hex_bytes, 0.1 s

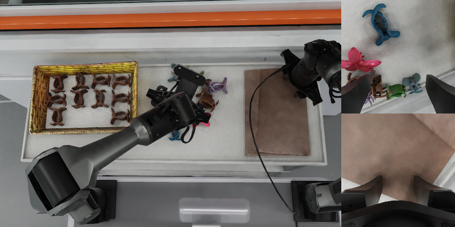R 265 906 312, -2 100 4, -46 -5 89, 51. L -56 833 244, -6 94 34, -89 -21 40, 79. Camera 846, -9 96 25, 100 9 0

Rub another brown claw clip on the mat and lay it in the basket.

8008008078008008006B679F72981282F78387212E
